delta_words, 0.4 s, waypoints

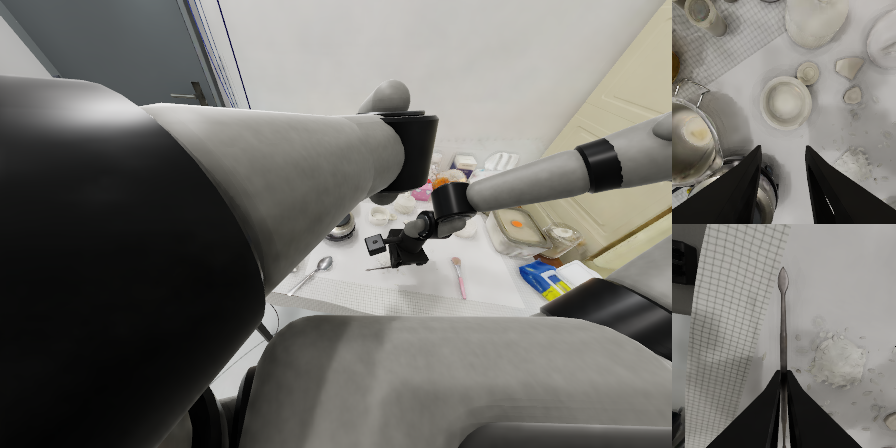R 166 474 303, -15 99 -2, -16 -1 99, 5. L 144 410 536, 19 96 20, 74 0 -67, 37. Base. Camera 548, 0 72 69, 100 0 0

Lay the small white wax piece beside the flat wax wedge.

R right 0 close 5 L right 0 open 1 B505504522
